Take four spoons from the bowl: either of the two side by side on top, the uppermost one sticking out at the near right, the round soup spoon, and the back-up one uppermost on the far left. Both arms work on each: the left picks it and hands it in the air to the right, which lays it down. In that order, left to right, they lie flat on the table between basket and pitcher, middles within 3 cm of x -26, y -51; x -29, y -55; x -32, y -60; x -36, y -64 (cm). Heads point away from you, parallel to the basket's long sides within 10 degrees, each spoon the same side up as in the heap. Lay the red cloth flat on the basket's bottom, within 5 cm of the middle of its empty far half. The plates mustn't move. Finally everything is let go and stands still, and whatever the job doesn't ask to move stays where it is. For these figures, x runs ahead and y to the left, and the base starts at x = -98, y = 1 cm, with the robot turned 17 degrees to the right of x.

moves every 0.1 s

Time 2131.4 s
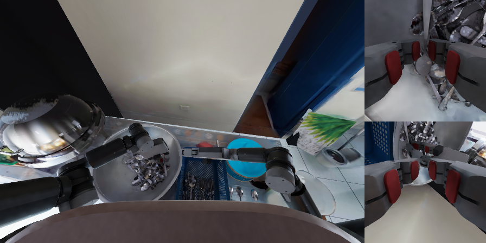C550 R500657323428562531432430480027e597625245 L467712335518598506404519479023e413604281 E500550

hold
R500501500500500500505
hold
hold
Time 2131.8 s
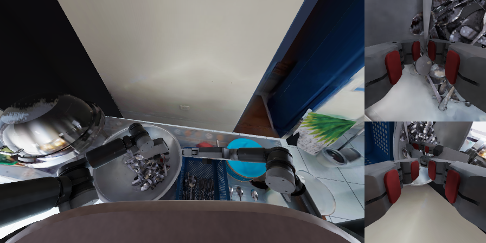C550 R500657323428562531432430480025e597625245 L467712335518598506404519479023e413604281 E500550

R500500500500500500506
hold
L500501500500500500505
R500501500500500500505
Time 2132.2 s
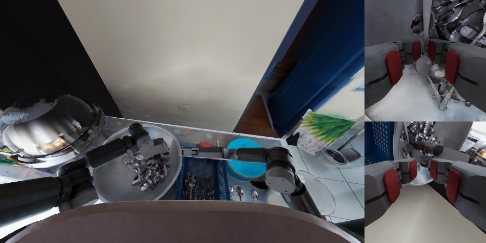C550 R500657323428562531432430480032e597625245 L467712335518598506404519479020e413604281 E500550

hold
L500500500500500500505
R500500500500500500505
hold
